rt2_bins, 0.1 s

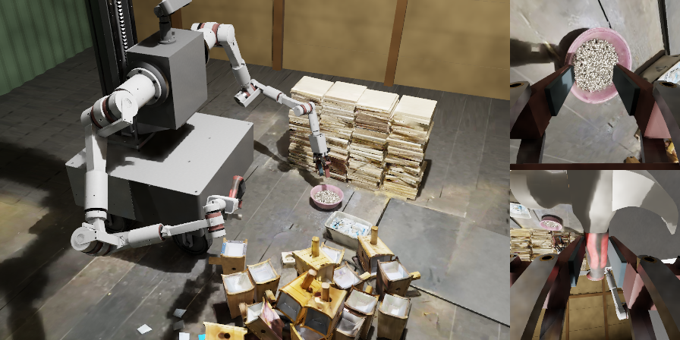R 338 -248 371, -16 81 -56, -99 -15 7, 27. L 537 373 125, 33 -25 -91, 67 -61 42, 45. Camera 873 -1470 1412, -28 77 -56, 94 34 0

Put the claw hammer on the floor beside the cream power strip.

0 128 128 128 128 128 128 255 128 128 128 128 128 128 104
